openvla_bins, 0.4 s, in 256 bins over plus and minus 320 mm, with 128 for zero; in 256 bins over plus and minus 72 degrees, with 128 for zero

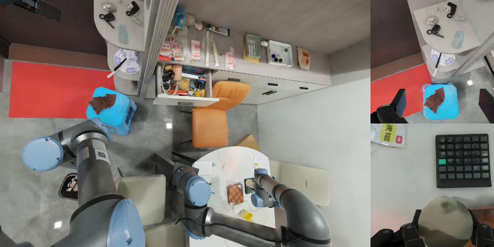R 533 478 1153, -9 9 99, 2 100 -8, 53. L -361 -291 365, -15 -39 91, 89 34 29, 88. Camera 1086, 34 -8 -94

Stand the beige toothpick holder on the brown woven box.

100 157 119 124 129 140 95 128 128 128 128 128 128 255
